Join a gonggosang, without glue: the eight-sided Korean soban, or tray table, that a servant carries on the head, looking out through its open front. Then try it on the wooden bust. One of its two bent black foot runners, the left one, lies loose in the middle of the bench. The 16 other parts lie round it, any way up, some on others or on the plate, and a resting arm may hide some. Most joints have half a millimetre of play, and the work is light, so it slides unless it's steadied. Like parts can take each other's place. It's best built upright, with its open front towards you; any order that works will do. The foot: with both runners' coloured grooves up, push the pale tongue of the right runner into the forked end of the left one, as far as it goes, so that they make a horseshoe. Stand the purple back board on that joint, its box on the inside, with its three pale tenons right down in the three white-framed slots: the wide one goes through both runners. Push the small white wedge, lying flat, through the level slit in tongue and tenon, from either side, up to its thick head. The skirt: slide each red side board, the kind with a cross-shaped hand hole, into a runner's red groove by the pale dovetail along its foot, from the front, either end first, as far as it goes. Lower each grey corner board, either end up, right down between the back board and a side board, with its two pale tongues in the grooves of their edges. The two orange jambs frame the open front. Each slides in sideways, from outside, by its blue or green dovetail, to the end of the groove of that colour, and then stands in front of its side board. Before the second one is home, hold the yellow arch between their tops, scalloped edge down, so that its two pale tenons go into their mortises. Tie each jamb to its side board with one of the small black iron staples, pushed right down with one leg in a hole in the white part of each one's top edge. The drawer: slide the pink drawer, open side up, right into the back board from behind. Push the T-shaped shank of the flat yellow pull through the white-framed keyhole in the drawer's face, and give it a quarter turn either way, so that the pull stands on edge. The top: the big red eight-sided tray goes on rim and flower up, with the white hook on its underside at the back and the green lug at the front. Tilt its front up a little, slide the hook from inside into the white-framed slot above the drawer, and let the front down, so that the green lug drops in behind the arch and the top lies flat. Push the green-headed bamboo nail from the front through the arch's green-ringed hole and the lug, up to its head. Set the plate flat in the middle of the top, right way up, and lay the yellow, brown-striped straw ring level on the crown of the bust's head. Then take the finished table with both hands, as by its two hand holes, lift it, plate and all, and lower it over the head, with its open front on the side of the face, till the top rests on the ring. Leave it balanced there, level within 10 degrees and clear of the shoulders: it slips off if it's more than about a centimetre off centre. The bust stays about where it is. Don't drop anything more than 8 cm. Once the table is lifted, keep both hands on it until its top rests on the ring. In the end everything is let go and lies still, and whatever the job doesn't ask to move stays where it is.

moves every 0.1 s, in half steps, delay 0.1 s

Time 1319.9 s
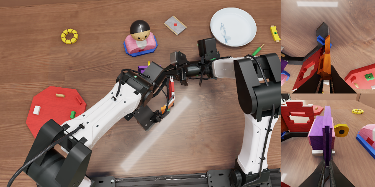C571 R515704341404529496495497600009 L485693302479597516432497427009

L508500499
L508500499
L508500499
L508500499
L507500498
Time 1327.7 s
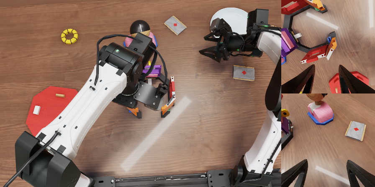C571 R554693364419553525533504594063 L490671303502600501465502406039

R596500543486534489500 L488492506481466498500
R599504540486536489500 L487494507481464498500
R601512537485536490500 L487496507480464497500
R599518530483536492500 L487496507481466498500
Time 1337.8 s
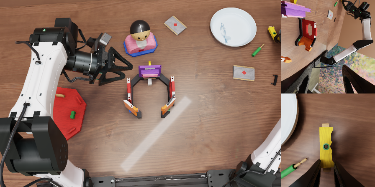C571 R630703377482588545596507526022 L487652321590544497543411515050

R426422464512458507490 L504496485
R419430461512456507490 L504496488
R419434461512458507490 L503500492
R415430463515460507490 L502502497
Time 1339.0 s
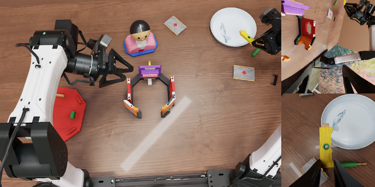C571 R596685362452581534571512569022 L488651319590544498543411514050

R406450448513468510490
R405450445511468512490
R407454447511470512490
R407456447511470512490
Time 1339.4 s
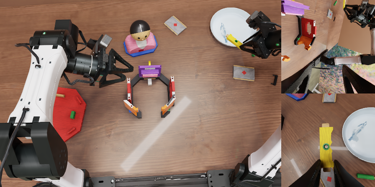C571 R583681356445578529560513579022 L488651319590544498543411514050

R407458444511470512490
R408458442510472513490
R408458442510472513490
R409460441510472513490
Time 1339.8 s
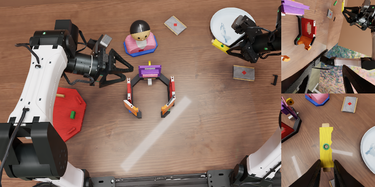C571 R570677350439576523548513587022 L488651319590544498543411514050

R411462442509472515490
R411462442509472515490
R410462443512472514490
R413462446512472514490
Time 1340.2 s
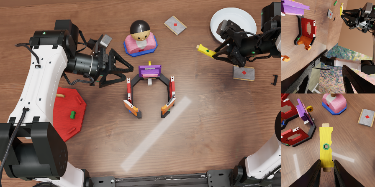C571 R556674344433573516535512593022 L488651319590544498543411514050

R415462446512472514490
R415464446510472516490
R416466441510472516490
R415466440509472517490
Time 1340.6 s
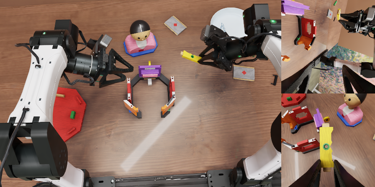C571 R543671339428569508522510597022 L488651319590544498543411514050

R416466438508470519490
R418466440508470519490
R417464447509468520490
R418462452509468520490
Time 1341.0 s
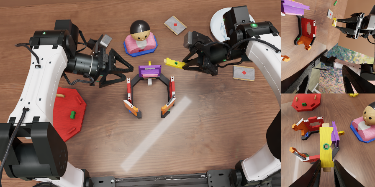C571 R529669332424565499506509599022 L488651319590544498543411514050

R421460461511470522490
R446462475511478519490
R456466478509480517490
R462472477505480517490
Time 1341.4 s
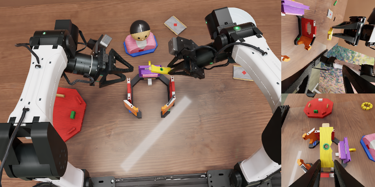C571 R519666327421561491493506600022 L488651319590544498543411514050

R460476473503478515490
R464480474502480514490
R469480478503482515490
R475478480502484514490
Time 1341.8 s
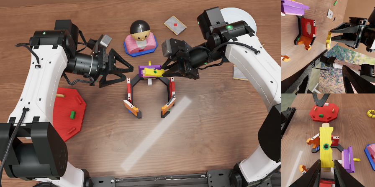C571 R513665325420558484484505599022 L488651319590544498543411514050

R481480482503488512490
R480482487504488511490
R479484488506486512490
R475484490506484512490
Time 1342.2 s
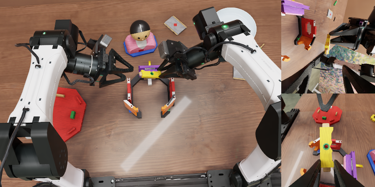C571 R511664324419556481480504598022 L488651319590544498543411514050

R479486488504486511490
R486484489504490511490
R492484491503492510490
R495484491501494508490
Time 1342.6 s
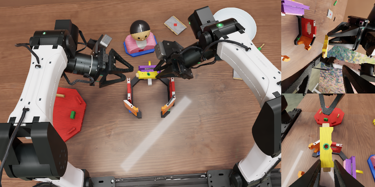C571 R509664323419555478475502597022 L488651319590544498543411514050

R493484492501494508490
R493486492501496508490
R495488493502496507490
R498492493
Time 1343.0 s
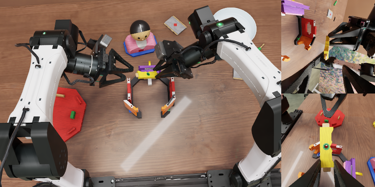C571 R508663323419553477473501596022 L488651319590544498543411514050

R498494496
R500496497
hold
hold
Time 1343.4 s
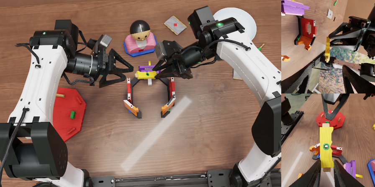C571 R508662323418552476472500596022 L488651319590544498543411514050

hold
L514508498503500500500
L530516498
L526512493
L523508490491498498500
L521506493493496499500
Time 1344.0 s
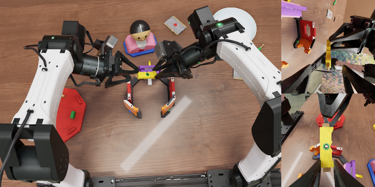C571 R508662323418552476472500596022 L492654319590544498544410510050

L521506493493498499500
L519504492493496499500
L515504497494496501500
L515504494493496499500
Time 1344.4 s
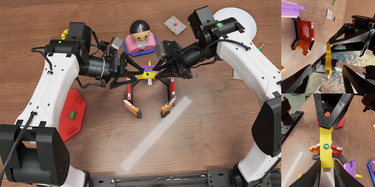C571 R508662323418552476472500596022 L495656319590543498543410510050

L512502494494498501500
L512504494494498501500
L512504497
L509502495
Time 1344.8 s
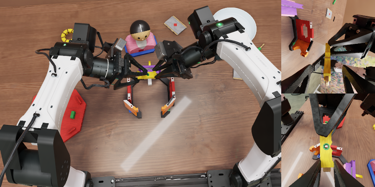C571 R508662323418552476472500596022 L498657319590543498543410510050

L504500495494498501500
hold
hold
hold
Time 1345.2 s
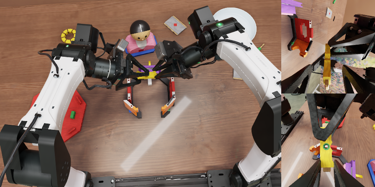C571 R508662323418552476472500596022 L499657319591542497542410512050

L498498499499498502460
L498498499499498502460
L498498499499498502470
L498500499499498502489
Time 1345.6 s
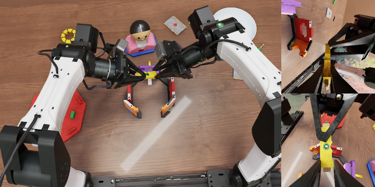C571 R508662323418552476472500596022 L499657319591542498542410512011

L498502499499500502491
L498502499499500502491
L499502502499500502491
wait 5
R500500500500500500528
R500500500500500500528
R500502500500500500521
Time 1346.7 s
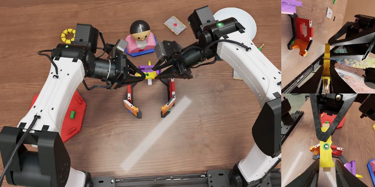C571 R508662322418552476472500596037 L499657318590543497543411513009

L502496504
L503494502
L503494502
R509498505498502499500 L503494502
R520494511 L503494502
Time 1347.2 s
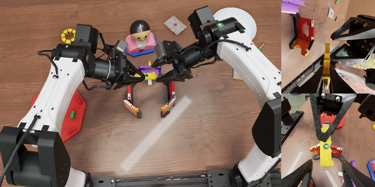C571 R508662322418552476472500596048 L498657318590544498544411514009

R526486513 L503496502
R528480520506502502500
R531478522508500503500
R533476519508498503500
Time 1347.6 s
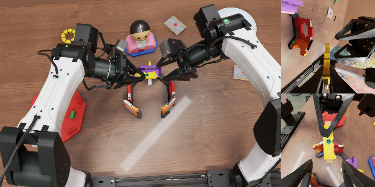C571 R512660322419553476474504596048 L498657319590544497543411513009

R532478515518506499500 L496496505492492497491
R527486508526512493500 L491490505483486492491
R518480487528518487500 L490490500469480491491
R511472473528524484500 L489490494461476492491
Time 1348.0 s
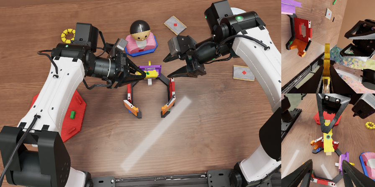C571 R516656324418555482476495597048 L499656319591542498542410515009

R502474468524530483500 L487492490455472492491
R493484464519534482500 L484492485451472494491
R486494466516536482500 L484488482450470496491
R484502472516540482500 L484488482451470494491
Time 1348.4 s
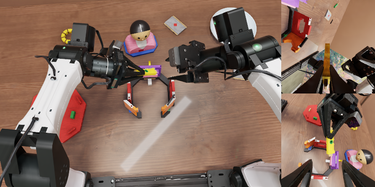C571 R516646318420560508487469594048 L497655321592538502534415539009

R481512485519542482500 L484488482451470494491
R482520494519544482500 L484490482448470495491
R495528506510536485500 L485496483463478496491
R500532516507534485500 L486502486463478499491
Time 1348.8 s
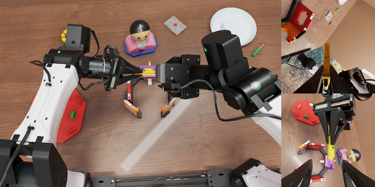C571 R510643312425560527496455589048 L496653321593537506527423558009

R498532522510530487500 L483504486462474500491
R492534517506520489500 L483504486462474500491
R496534515500514490500 L483504486466478501491
R494534513495510491500 L486508489470480502491
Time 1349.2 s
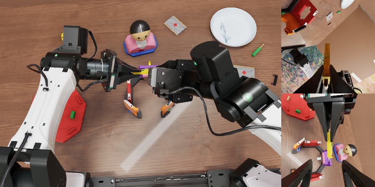C571 R509645312432562539504450586048 L494652321593536509518435574009

R490538510493504492500 L486510489473482502491
R488538511491504493500 L487510487478484503491
R490534510492502494500 L491510485478486503491
R491528508494502495500 L498510483478486503491
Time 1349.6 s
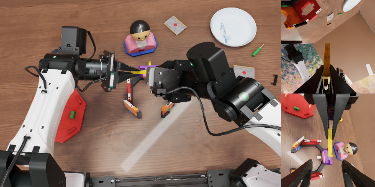C571 R508647313434564540504450587048 L494652321593536511512444582009

R492522507495502496500 L497512485482488503491
R492522507495502496500 L495512483486490504491
R492522507495502496500 L494514485491494505491
R495518506 L493514487493496505491
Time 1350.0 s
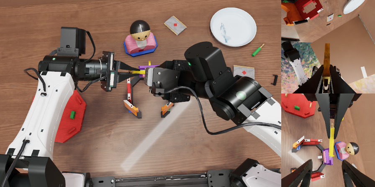C571 R508648313435565539503451587048 L493651321592536513508450586009

R499508504 L493514487496496505491
R500504503 L494514485496496505491
L494510488496498505491
L497504495
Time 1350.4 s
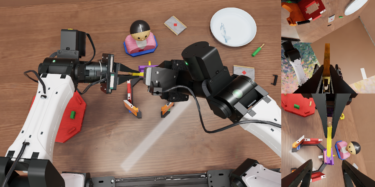C571 R507650314436566539504452588048 L493653319592537513508451587009

L500504497
hold
hold
hold
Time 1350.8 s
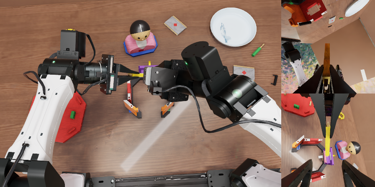C571 R507650314436566539504452588048 L493653319591539513508452587009

R486510504500502500500
R473518509499504502500
R478520505
R485524506
R487520507
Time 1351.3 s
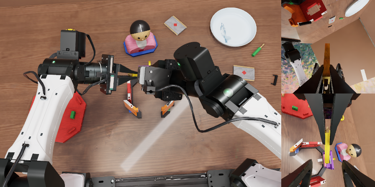C571 R503651315435565539505452588048 L493653319591539513508452587009

R487520507
R488522506
R489520504
R489518504498498499500
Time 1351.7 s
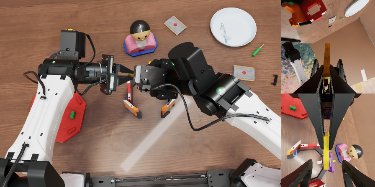C571 R501654317435565540506452588048 L493653319591539513508452587009

R492516501
R492516501
R490514503
R494512501
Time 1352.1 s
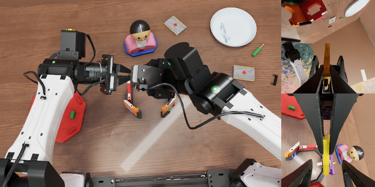C571 R499655318435565540506452588048 L493653319591539513508452587009

R497510498
R498506496
R500504497
R500506497
R500506497
R500504497
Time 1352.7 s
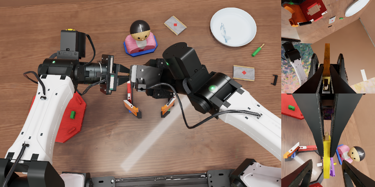C571 R499656318435565539505452588048 L493653319591539513508452587009

hold
hold
R500502500500500500460
R500502500500500500460
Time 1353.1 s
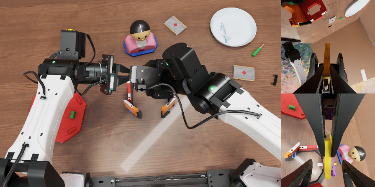C571 R499657318436566539505453588038 L493653319591539513508452587009

R500502500500500500473
R498500499500500500491
R500500500500500500491
R500500500500500500492
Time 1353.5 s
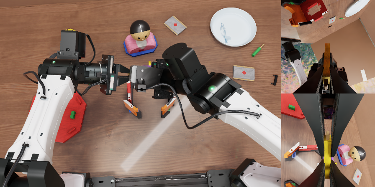C571 R499657318436566539505453588009 L493653319591539513508452588009

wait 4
L499498502501500498528
L500498500500500500528
L500500500500500500520
hold
hold
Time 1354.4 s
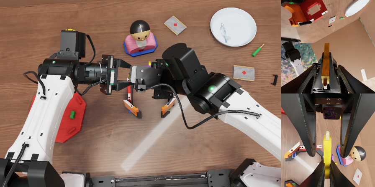C571 R498657318436566539505453588009 L493653319591538513508452587036

hold
L498490503501502498500
L494480508502504494500
L484474508504504495500
L473470514508502496500
L462474516510500497500
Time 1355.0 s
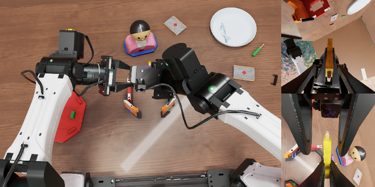C571 R498657318436566539505453588009 L492651317592538511509454588036

L459478516508500499500
L450472509511502499500
L443468501516504500500
L453478501536514500500
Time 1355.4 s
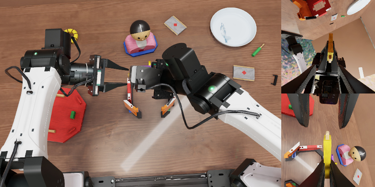C571 R498657318436566539505453588009 L486648316592537511507457590036

L468494508552522503500
L482518503556528501500
L485534496551530500500
L485540493552528498483
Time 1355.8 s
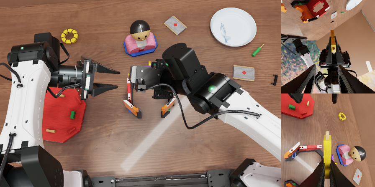C571 R498657318436566539505453588009 L480647313593536508515443580036

L485544493554528497483
R492470497501492498492 L487544494549524496492
R483442492504484498492 L488542498545520495500
R472406493509476502492 L490540497541518494500
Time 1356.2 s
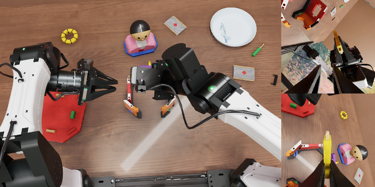C571 R499658317437569537503455589009 L478651310594533504524425561020

R466386485508472499492 L490548497543518494500
R468392469503468490492 L488558498548518495500
R471412459498470480492 L490570497552518493500
R475428457497472478492 L490578497556518491500
